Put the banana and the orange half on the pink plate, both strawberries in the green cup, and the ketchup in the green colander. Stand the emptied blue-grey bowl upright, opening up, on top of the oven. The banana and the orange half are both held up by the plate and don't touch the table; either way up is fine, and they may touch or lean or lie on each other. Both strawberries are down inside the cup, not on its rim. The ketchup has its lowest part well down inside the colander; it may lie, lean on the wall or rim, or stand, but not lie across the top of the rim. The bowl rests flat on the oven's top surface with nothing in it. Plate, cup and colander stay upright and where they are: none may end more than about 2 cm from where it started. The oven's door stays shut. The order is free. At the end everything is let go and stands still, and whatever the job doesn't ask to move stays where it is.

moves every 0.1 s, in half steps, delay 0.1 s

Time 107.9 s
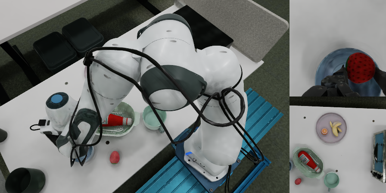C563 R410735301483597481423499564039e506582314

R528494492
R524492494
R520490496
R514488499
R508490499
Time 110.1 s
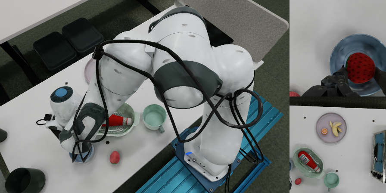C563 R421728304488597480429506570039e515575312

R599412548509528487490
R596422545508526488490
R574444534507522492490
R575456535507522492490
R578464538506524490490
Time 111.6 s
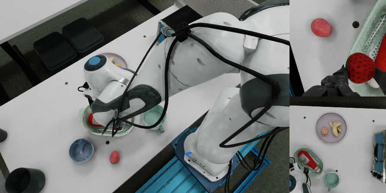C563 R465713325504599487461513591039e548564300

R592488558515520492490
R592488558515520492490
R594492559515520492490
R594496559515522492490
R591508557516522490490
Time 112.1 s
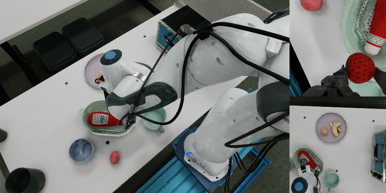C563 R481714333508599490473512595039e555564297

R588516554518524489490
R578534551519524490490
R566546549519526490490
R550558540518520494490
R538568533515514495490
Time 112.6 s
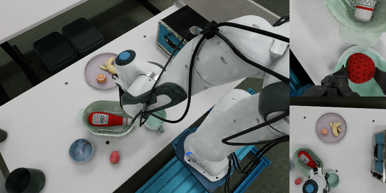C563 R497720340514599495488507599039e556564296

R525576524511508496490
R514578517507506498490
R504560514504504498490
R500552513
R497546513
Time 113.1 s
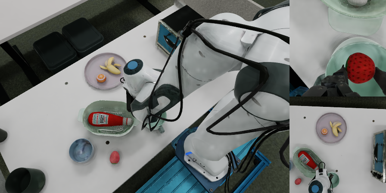C563 R502732341515599496492505600039e549564303

R494534513506502500490
R494532513
R494532513
R492532512
R492526512
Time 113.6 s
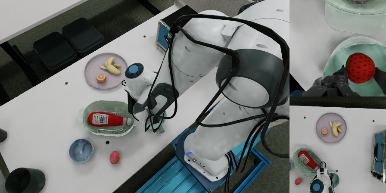C563 R503737342516599497492505600039e544565308

R491526511
R491526511
R491526511
R491528511
R489524509
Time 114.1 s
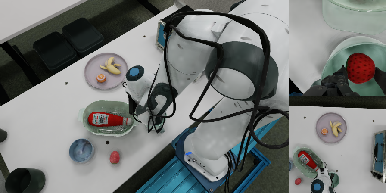C563 R503739342516599497492504600039e541565311

R488518511
R487512512
R485508514
R485508514
R485508514504500501514
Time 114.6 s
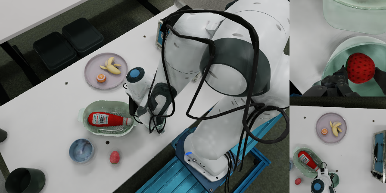C563 R503741342516599497492504600039e539566313

R488508511503500500512
R492506506502500501512
R496506505500500500507
hold
hold
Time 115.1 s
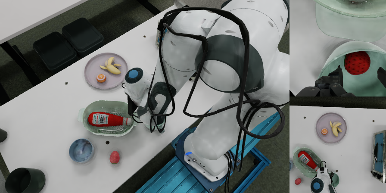C563 R502742343516599498492503600051e538567315

hold
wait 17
R497474500
R493450499
R485418493499494502500
R478392486497486503500
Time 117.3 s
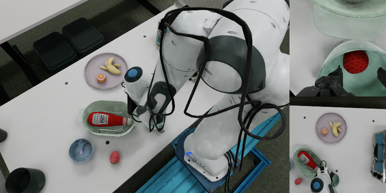C563 R502739344516599498492503600051e541566311

R470390474496470505516
R464398462495460506515
R459418449492454509514
R457436440491452508500
R454454431488450508500
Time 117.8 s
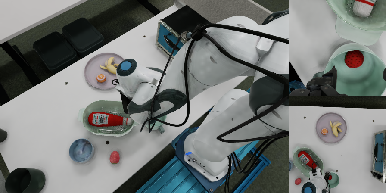C563 R495722340514599502470503595066e555564297

R450466423486450507500
R444478418488450505500
R440484417488452505500
R435488416488452505500
R431492415488452505500
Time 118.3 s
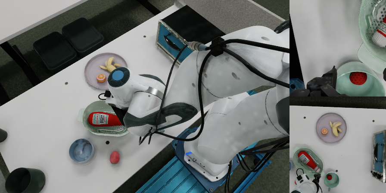C563 R486718328510599503441504581066e561564294

R430498416489452504500
R427506416489452504500
R425518415487452502500
R424528414486450501500
R425540412486450501500
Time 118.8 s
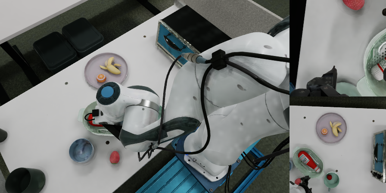C563 R476716318506600505421502562066e560564295

R425548412486450501500
R428556415487450500500
R431558420490452499500
R446550440491464498500
R454550450491468498500
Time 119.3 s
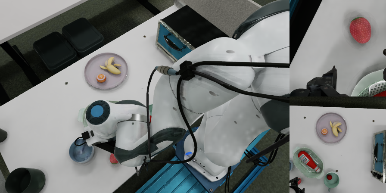C563 R465721305502600503406501535066e549564298

R457546458494470498500
R460544461496472499500
R464542462496474499500
R473534467494482498500
R477532472494484498500
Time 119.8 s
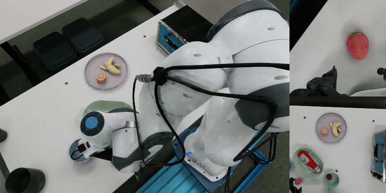C563 R459727299501600502402500520066e539565300

R477530475494484498500
R477530475496484499500
R477530472496486499500
R478532471494486498500
R478532471494486498500
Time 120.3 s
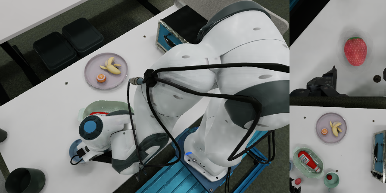C563 R457729297500600502401499513066e535566300

R481528476494488498500
R483526480495490496500
R486522483497492497500
R487520484497494497500
R490518484497496497500
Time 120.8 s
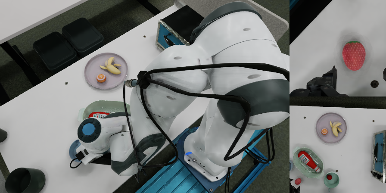C563 R456730296500600502400499509066e533567301

R490518484495498496500
R490518487
R492514491
R497510495
hold
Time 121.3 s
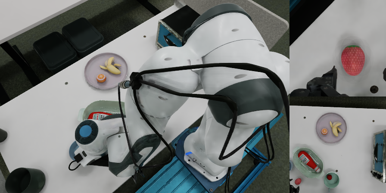C563 R455732294501600500400501508066e530568302

hold
R502494504
R502494504
R502494504
R502494504
R502494501
R502494501
R502494501
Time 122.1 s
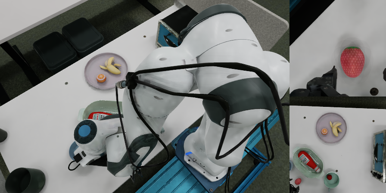C563 R455733294502600500400502508066e528568302

R502494501
R504512501500496503500
R508532499500492503500
R513558500502490501500
R516582500501490498500
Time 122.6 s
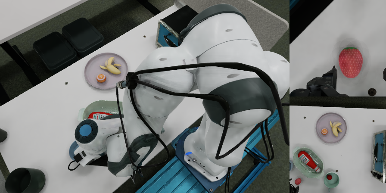C563 R454734294499600500400500505066e526569302

R514590496500494497500
R511590491
R506578490
R501568490
R497548492
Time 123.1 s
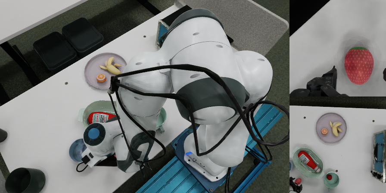C563 R457745295500600499400500502066e518573305

R495534490
R497524492
R497520492
R498520493
R498520493
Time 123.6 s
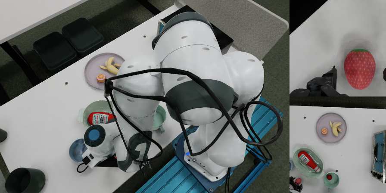C563 R456747294500600500400500502066e514575305

R500520494501502498460
R498516496501502498460
R497510497500502500460
R498504499500500500460
R500500500500500500460
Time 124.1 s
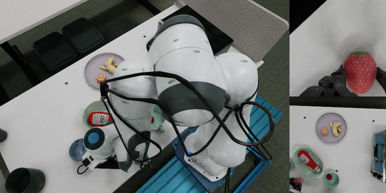C563 R456750294501600500400501503044e512576305

R502498501500500500460
R502496501500500500460
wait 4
R502486501
R502474501
R502454501
R503436503
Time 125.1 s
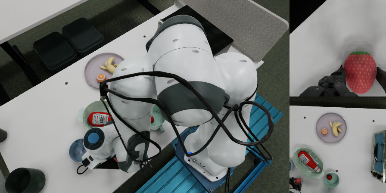C563 R455749293500600500400500503044e513575305

R506426505
R510424506
R515440507
R522460508
R526476506
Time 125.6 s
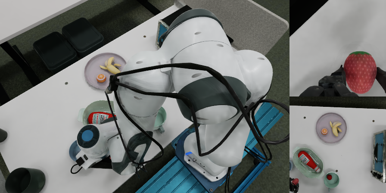C563 R452740293500600500400500504044e519572305

R527486505
R526488504
R523486504
R519484506
R512486505
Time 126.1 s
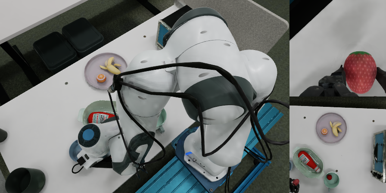C563 R455740293501600500400501503044e522571304

R507490504
R503494500
hold
R498504499
R497504497
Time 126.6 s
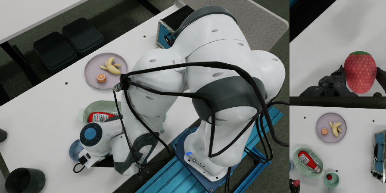C563 R456738294501600500400501503044e525570303

R496504499
R496504499
R496504499
R496504499
R496504499
R496504499
R506490508498510499490
R516476519500518497490
R531452534501530496490
R542428546504538495490
R553410555507544498490
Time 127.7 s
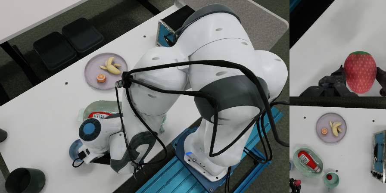C563 R459735297505600498402505517044e529568302

R563402562508546499490
R570408565510550498490
R576416568510554498490
R576434571510554498490
R575448572511554499490
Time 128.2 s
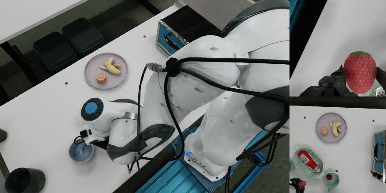C563 R470720308509600499411508545044e548564298

R575464572511554499490
R576476571510554498490
R575486572510550498490
R574492571510548498490
R572498572511548499490
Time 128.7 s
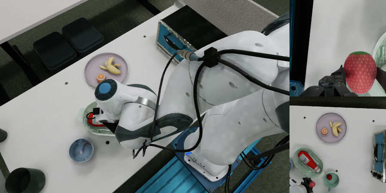C563 R483717320512599499429509570044e559564294

R573500575513548498490
R574504577515546497490
R573508578515546497490
R571512577515546497490
R567518578517546499490
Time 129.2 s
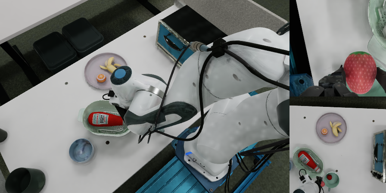C563 R496720332515599498453509588044e561564293

R563528575518544497490
R559540569518544497490
R547554553514532499490
R533564539508518499490
R519554521506508500490
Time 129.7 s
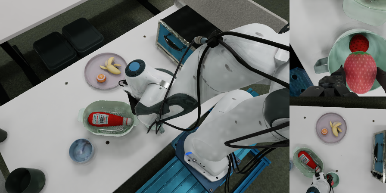C563 R506725343516599502475502597044e558564294

R511552512
R505550510
R501538508
R502538507
R500536506
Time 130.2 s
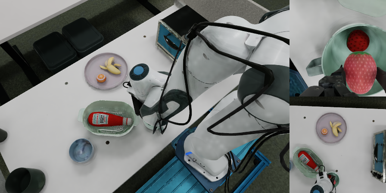C563 R508732344517599502476502597044e551564300

R499534507
R499528504
R497528503
R496528505
R496528505
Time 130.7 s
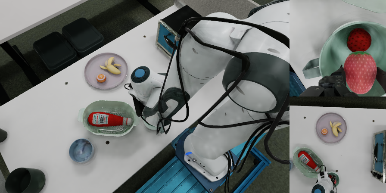C563 R509736344517598502476502597044e547564305

R495530503
R493526502
R492520501
R489514501
R487510502
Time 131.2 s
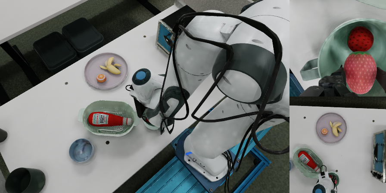C563 R511739344518598502476502597044e544565309

R488508505
R488508505503502503514
R489508504502502501512
R493506502500502500512
R496504502500500500507
